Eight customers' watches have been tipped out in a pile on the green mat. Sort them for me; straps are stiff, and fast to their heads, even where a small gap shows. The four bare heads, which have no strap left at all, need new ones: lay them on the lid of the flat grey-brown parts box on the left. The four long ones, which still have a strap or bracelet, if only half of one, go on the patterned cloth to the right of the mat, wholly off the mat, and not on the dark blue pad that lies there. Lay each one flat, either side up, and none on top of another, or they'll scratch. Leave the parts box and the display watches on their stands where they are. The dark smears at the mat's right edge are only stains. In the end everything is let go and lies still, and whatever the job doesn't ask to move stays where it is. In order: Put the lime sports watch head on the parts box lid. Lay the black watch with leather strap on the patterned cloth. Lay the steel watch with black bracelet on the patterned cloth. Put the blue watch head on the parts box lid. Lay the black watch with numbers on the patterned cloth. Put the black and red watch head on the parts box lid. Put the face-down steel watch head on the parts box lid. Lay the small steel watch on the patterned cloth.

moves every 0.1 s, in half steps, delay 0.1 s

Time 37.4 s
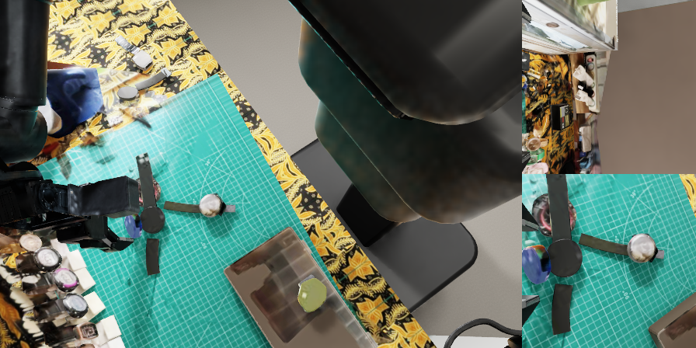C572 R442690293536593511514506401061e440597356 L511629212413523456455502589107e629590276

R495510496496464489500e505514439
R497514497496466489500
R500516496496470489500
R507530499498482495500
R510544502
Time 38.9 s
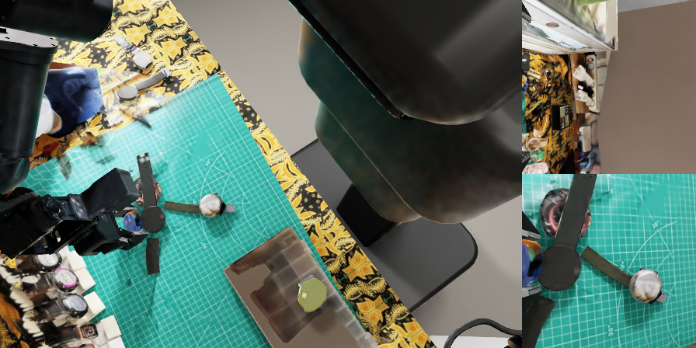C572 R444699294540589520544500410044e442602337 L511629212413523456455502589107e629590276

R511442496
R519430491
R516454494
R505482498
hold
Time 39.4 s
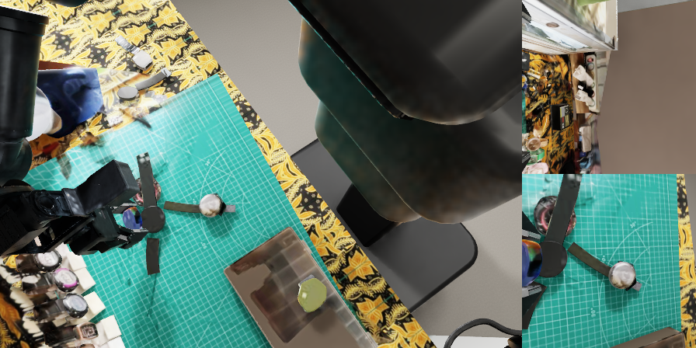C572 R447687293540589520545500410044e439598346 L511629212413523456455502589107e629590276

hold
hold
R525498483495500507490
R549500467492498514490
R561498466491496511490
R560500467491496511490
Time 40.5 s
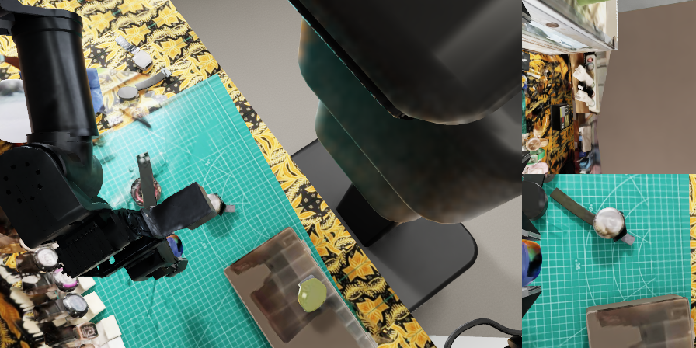C572 R465687279520598510546500411044e443603351 L511629212413523456455502589107e629590276

R573500464491494511490
R571500463492494514490
R571500463491494511490
R572500462491496511490e539538476
R572500462492496514490e543538473
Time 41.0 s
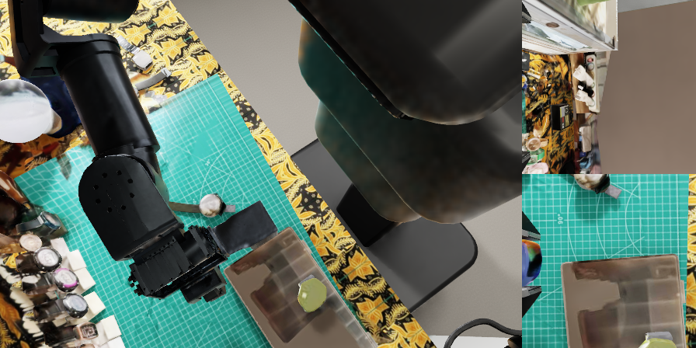C572 R479687269505600503549500413044e449610346 L511629212413523456455502589107e629590276

R575498463491496511490
R573498464491496511490
R572500462490496513490
R572500462491494511490
R563510471494496508490
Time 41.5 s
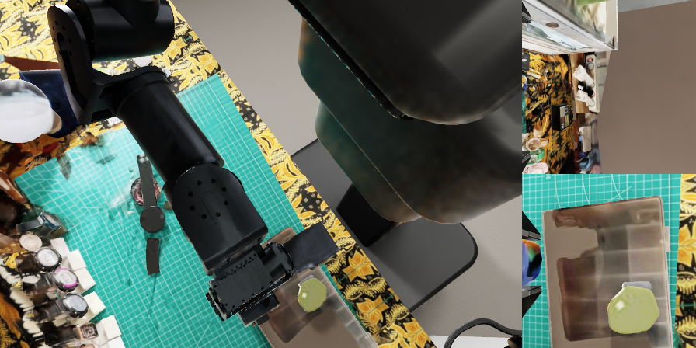C572 R495686259492599494551499414044e459617338 L511629212413523456455502589107e629590276

R547518477497498507490
R539520482498498505490
R531514485498498505490
R527512488
R522510490499498502490
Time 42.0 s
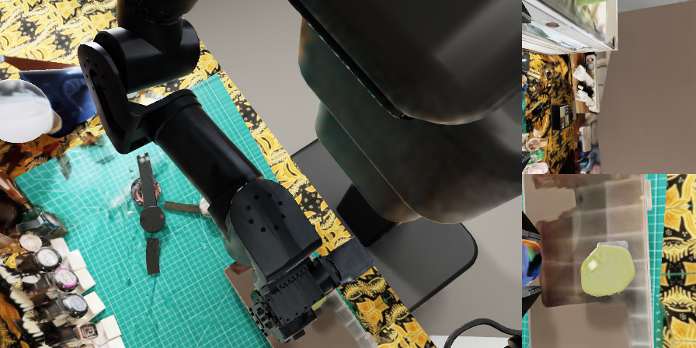C572 R504689254486598490553499415044e466621331 L511629212413523456455502589107e629590276

R513512495
R507514499
R504516500
R504516500
R504516500
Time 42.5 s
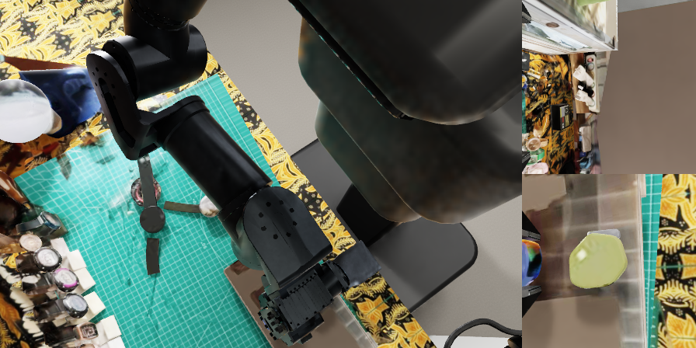C572 R506692252485598490553499415044e468622329 L511629212413523456455502589107e629590276

R504510500500500500514
R504504500500500500512
R504502500500500500510
hold
hold
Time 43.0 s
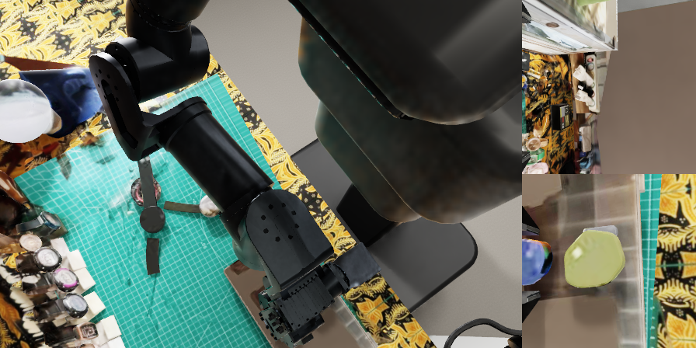C572 R506693252485598490553499415054e469622329 L511629212413523456455502589107e629590276

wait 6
R493478506
R484458511
R467460520497514497506
R455472528497528497506
R452488540500536496505
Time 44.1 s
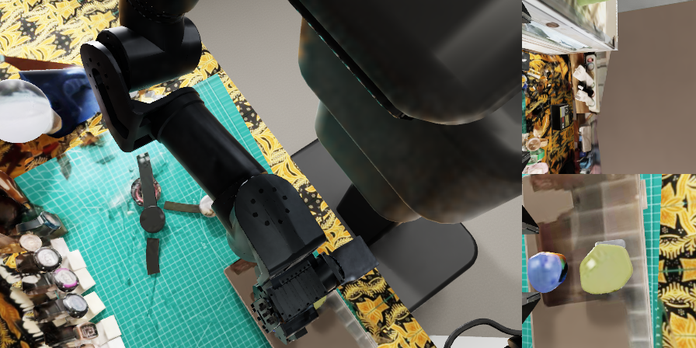C572 R502687255485598490547498412057e466621333 L511629212413523456455502589107e629590276

R457494538500538496500
R454500539500538496500
R457500538498538495500
R454500539498540495500
R456500540499540493500
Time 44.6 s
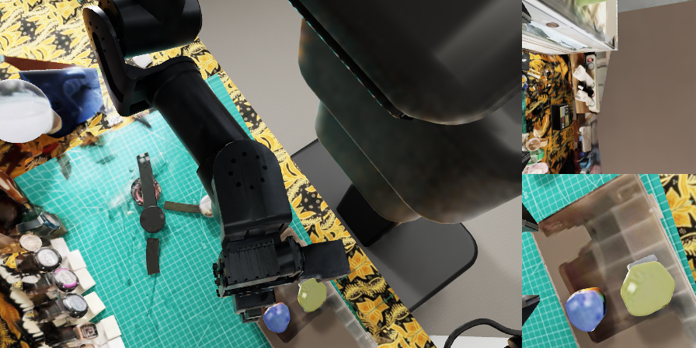C572 R491686264486599494515496401060e466622345 L511629212413523456455502589107e629590276

R454500539500540496500e494494539
R455500537500538496500e494494534
R455498537498538495500
R455498537498540495500
R457500538500538496500
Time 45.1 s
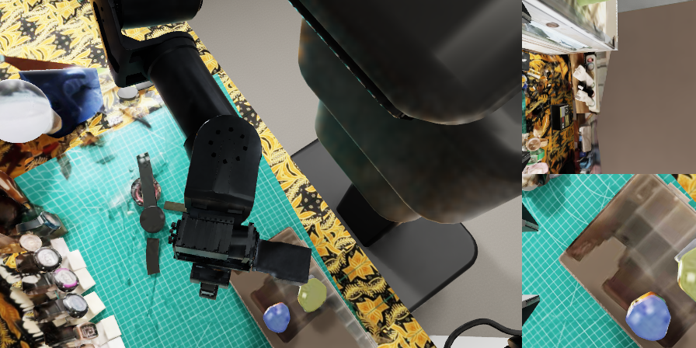C572 R479686273489599497478495402060e466621355 L511629212413523456455502589107e629590276

R457500538500538496500
R454500539498540495500
R455500537498540495500
R455500537498540495500
R453498536498538495500e495490522
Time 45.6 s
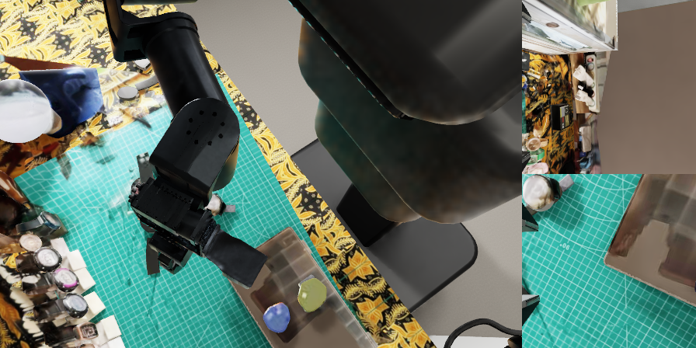C572 R467687283493600500443496418060e467620363 L511629212413523456455502589107e629590276

R453498536500538496500e493490521
R452496534499538497500
R471498520499524497500
R477500518499518497500
R476498520499520497500
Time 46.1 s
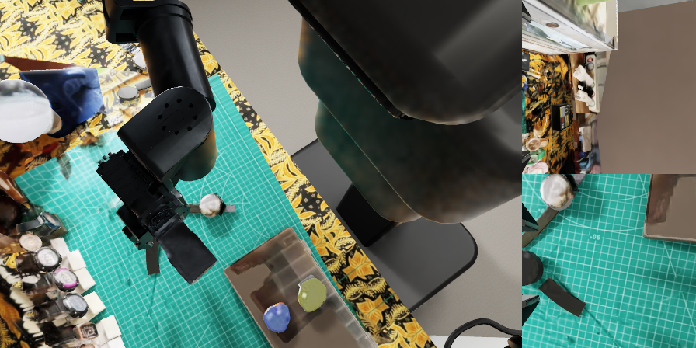C572 R458687290496600501424497435060e467619367 L511629212413523456455502589107e629590276

R471498520499522497500
R480498515499516497500
R484498512500514500500
R486498511500512500500e491494505
R487500510498510499500e491494505
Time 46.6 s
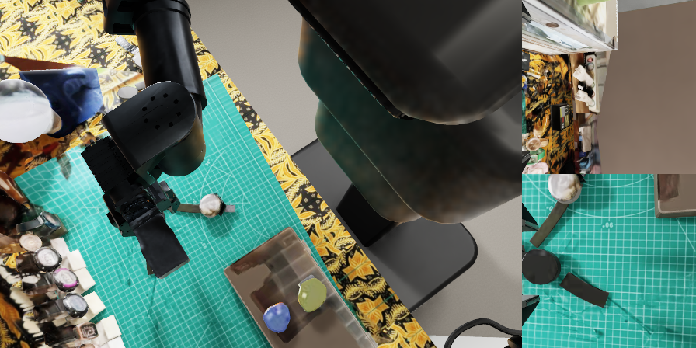C572 R454687294498600501415499448060e468619369 L511629212413523456455502589107e629590276

R483498508498508499500
R483496508500510500500
R485496509500510500500
R491498505
R497500503
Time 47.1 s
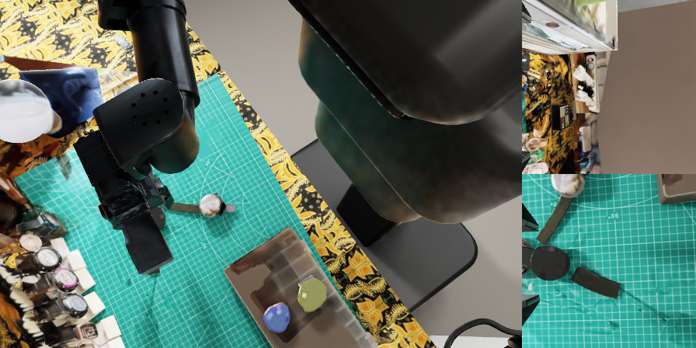C572 R451686296499600500411499455060e467618369 L511629212413523456455502589107e629590276

hold
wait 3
R497530503
R496560505
R503556508
R505544504
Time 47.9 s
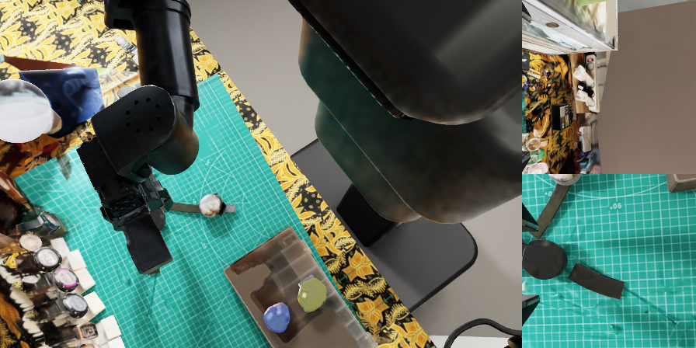C572 R450695297499600500411499455060e470619369 L511629212413523456455502589107e629590276

R503540499
R503530499
R503516499
R503506499501500498460
R503502499501500498460
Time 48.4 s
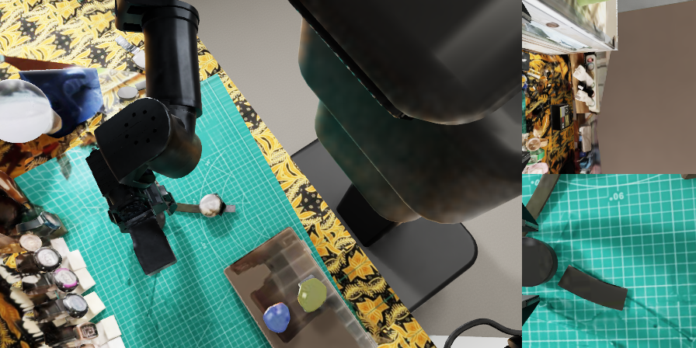C572 R450701298499600501411499455055e472621368 L511629212413523456455502589107e629590276

R502500496500500500460
R500500496498500499460
R502500496498500499460
R501498498500500500460
R501476498
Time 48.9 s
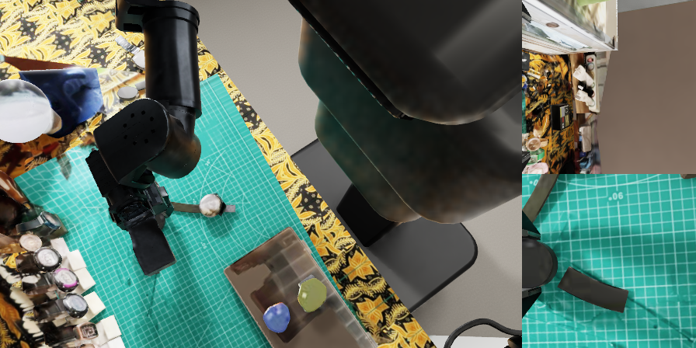C572 R450701297499600500410500456045e472621369 L511629212413523456455502589107e629590276

R501454498
R496428505
R496416518
R496446514
R497482503
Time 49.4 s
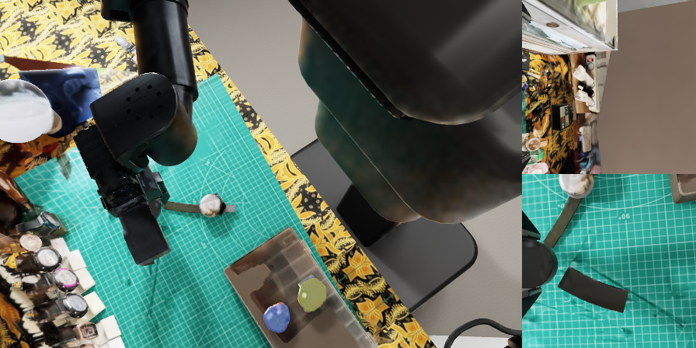C572 R450688300500600501410500456045e468618372 L511629212413523456455502589107e629590276

hold
R502496496
R502496496
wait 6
R500500530500494500490
R499500561500486500490
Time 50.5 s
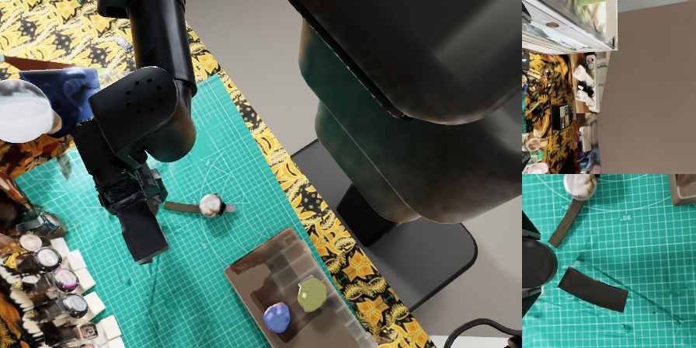C572 R450686301499600500411500455045e467616374 L511629212413523456455502589107e629590276

R498502574502486501490
R500502574502488501490
R503502578501488498490
R501502581501486498490
R499502581502486501490
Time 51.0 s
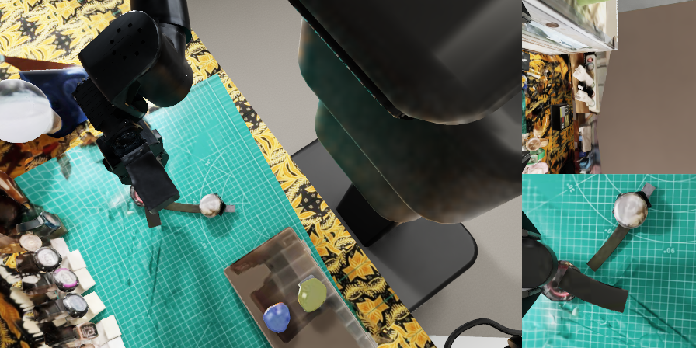C572 R450686317499600499417499444045e467605390 L511629212413523456455502589107e629590276

R501504583502486501490
R503504582503486499490
R501504583504486500490
R501506581503486499490
R501506581503486499490
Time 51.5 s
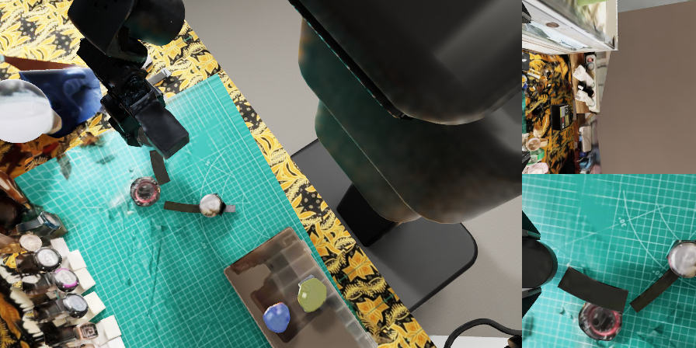C572 R449687335499600499425499434045e465587403 L511629212413523456455502589107e629590276

R501506583504484500490
R501506583504484500490
R500508585504486500490
R498508584504486500490
R500508585503484499490
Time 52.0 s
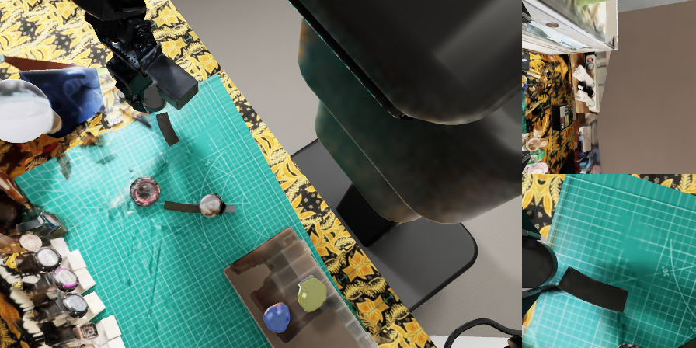C572 R449688353499600498434498425045e457567405 L511629212413523456455502589107e629590276

R500506585503486499490
R501506588504486500490
R500508585504486500490
R501508583504486500490
R499508582504486500490
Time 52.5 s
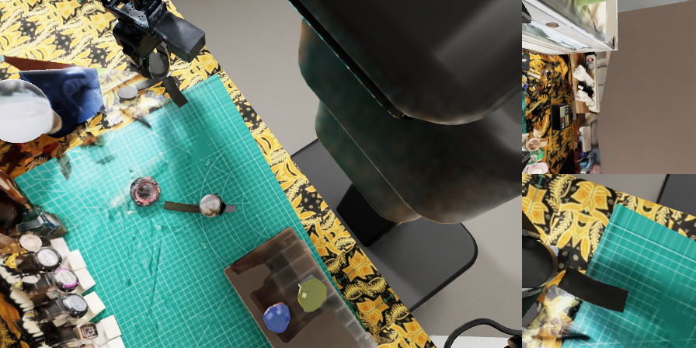C572 R449690372499600498445498417045e451554401 L511629212413523456455502589107e629590276

R501506583503486499490
R499506582502486501490e486488487
R500504555503492499490
R503516543503494499490
R499524537500494500490
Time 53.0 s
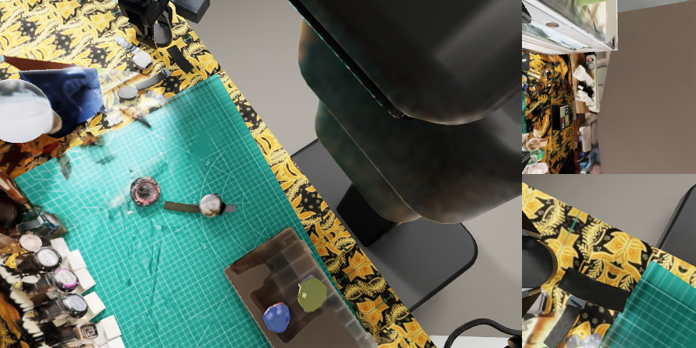C572 R449692388499600499454499411045e449551399 L511629212413523456455502589107e629590276

R503526538
R502520531500498500490
R500518524500496500490
R499514517
R500514509
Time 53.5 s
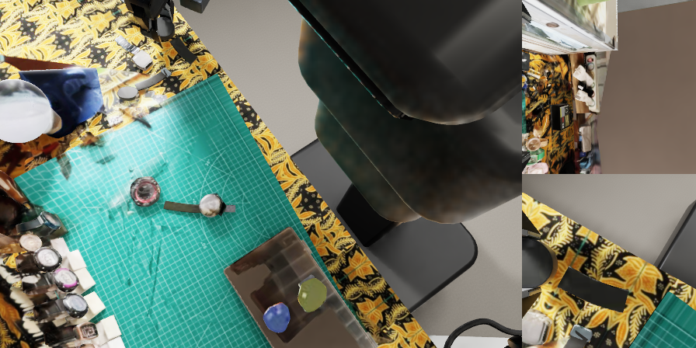C572 R449696395499600499458499409045e451556401 L511629212413523456455502589107e629590276

R500514504
R501516503
R499516502
R499516502
R499512502
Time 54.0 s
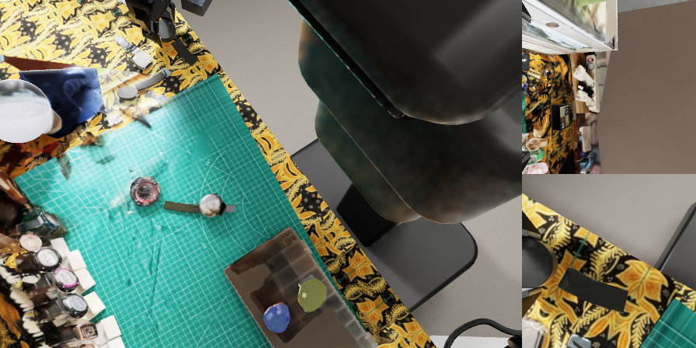C572 R449700396500600500458499409045e453559403 L511629212413523456455502589107e629590276

R499506502500500500514
R499502502500500500512
R499500502500500500510
hold
hold
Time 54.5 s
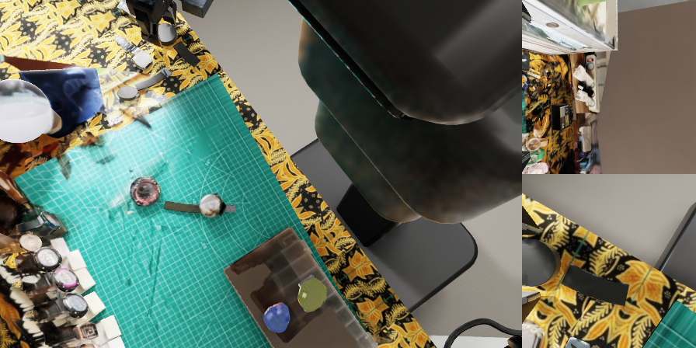C572 R449701396500600500458499409055e454560403 L511629212413523456455502589107e629590276

hold
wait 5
R500474496
R500448489
R501444472502496501516
R502450455503494499516
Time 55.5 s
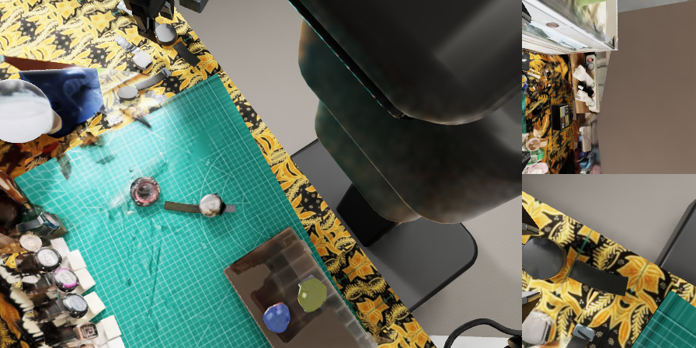C572 R449695394499600499458499409057e450555400 L511629212413523456455502589107e629590276

R500470435501490498511
R495486426498488499500
R497494422497490501500
R499496423497490501500
R501498419497488501500
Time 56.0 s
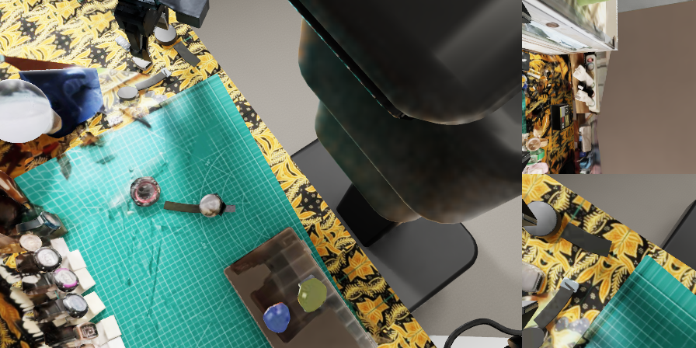C572 R448689379499600501466501406070e447551397 L511629212413523456455502589107e629590276

R499498423497488501500
R502498422496490498500
R502498422498490499500
R500498421497490501500
R502500420496490498500
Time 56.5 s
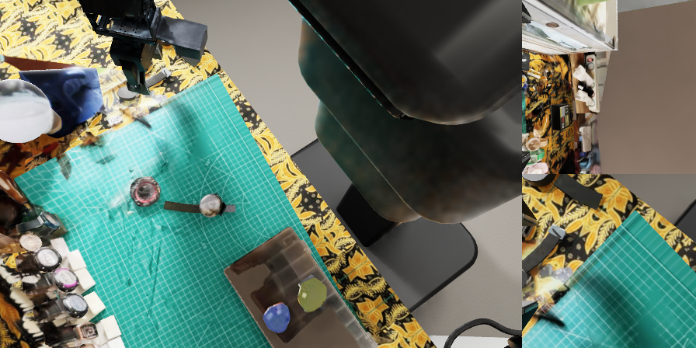C572 R447689361499600501476501403070e451559401 L511629212413523456455502589107e629590276

R501500419496490498500
R493498421495492502500
R491498417495492502500
R489498416496492500500
R489496416495492502500
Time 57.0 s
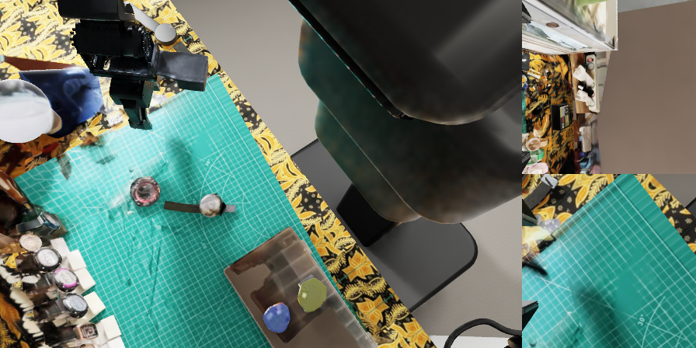C572 R448689344500600501487502401070e464578406 L511629212413523456455502589107e629590276

R489496416497492503500
R493496416497490501500
R491496415496490500500
R490496423497490503500
R492496433497492503500
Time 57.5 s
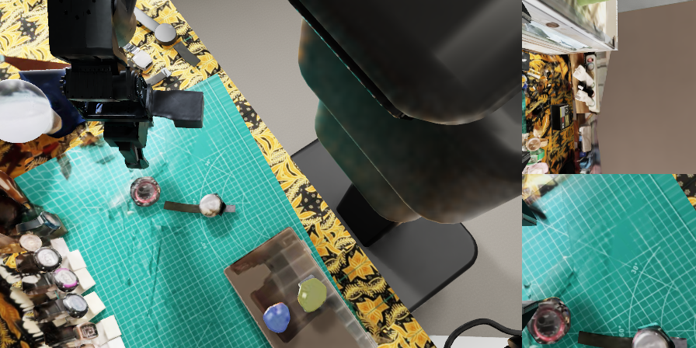C572 R447689326500600501496501400070e467595399 L511629212413523456455502589107e629590276

R496496444497492501500
R495498456498494499500
R496498465500496500500
R498498475
R499498478497496501500
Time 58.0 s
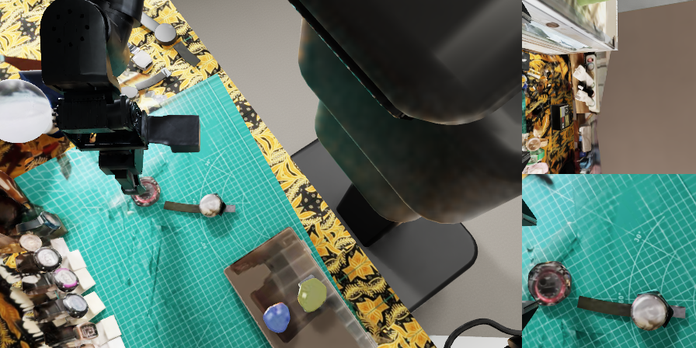C572 R446688315499600500501500400070e467603392 L511629212413523456455502589107e629590276

R499500482
R499500482
R499500482500498500500
R499498482
R498498484500496500500
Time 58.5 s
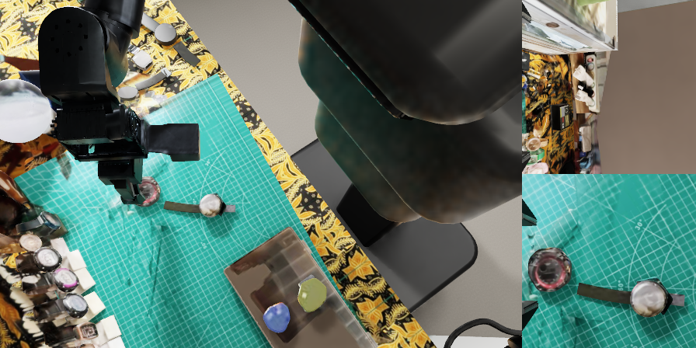C572 R446688311499600499503499400070e466605390 L511629212413523456455502589107e629590276

R500500489
R500500496
hold
hold
R499530497
R497560497502500501500
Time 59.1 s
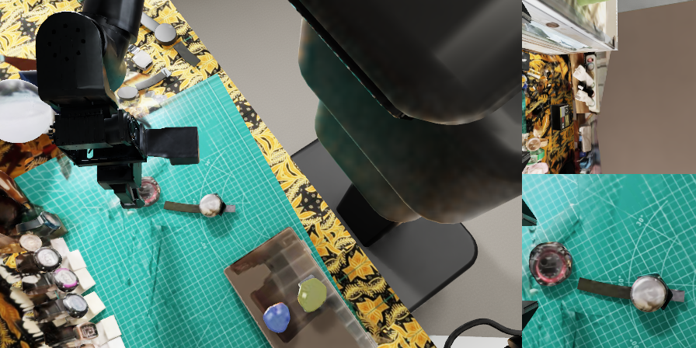C572 R446689310499600499504499400070e466606388 L511629212413523456455502589107e629590276

R501556498
R502542496
R499540497
R501530498
R501516498
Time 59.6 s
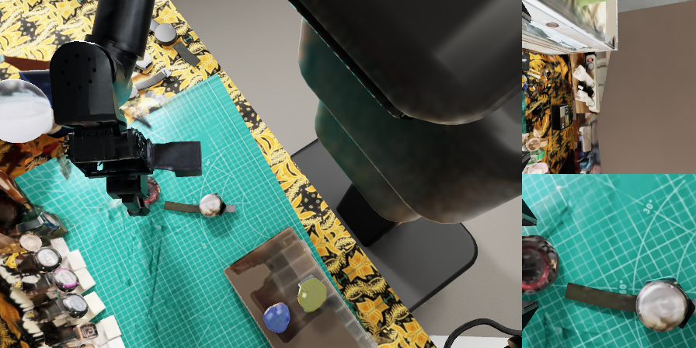C572 R446701310499600500504500400070e467610384 L511629212413523456455502589107e629590276

R500506496500500500460
R501502498500500500460
R501500498500500500460
R501500498500500500460
R501500498500500500460
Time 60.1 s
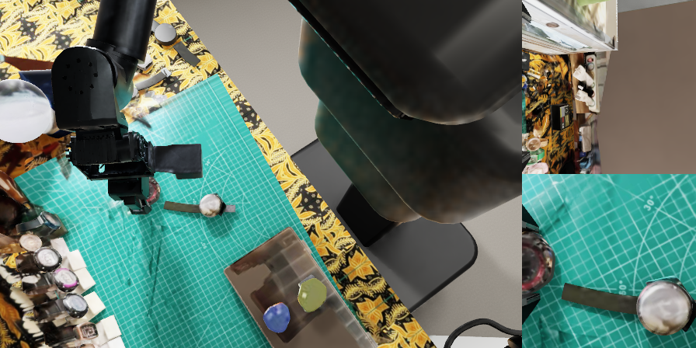C572 R446702310499600500504500400057e467611383 L511629212413523456455502589107e629590276

R501500498500500500460
R501476498
R501454498
R508430492
R516418488
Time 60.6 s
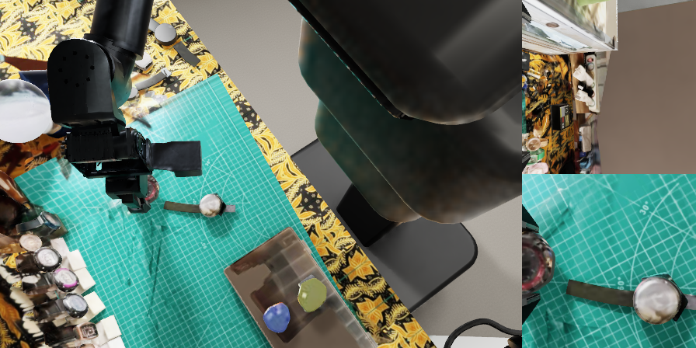C572 R446696309500600501504501400057e467610384 L511629212413523456455502589107e629590276

R514446489
R504482495
hold
hold
hold
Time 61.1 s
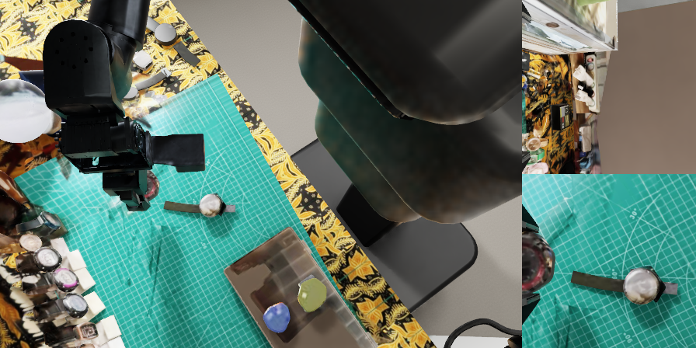C572 R448688308499600500504500400057e466608386 L511629212413523456455502589107e629590276

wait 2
R521500481500492500490
R546500461500484500490
R557498451498482499490
R555496450498482499490
R557498449498482499490
R561498446496480498490
